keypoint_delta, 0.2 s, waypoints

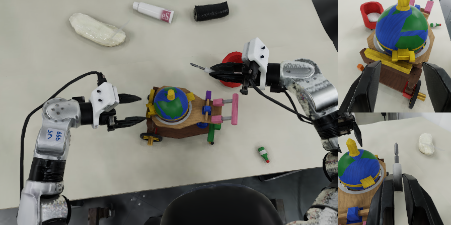R 103 477 290, -93 28 24, 25 1 97, 10. L -69 524 220, 90 36 26, 27 0 -96, 46. Camera 686, 0 93 37, 100 0 0

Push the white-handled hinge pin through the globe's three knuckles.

R500500500503500510498500491 L508503501500505494498506503
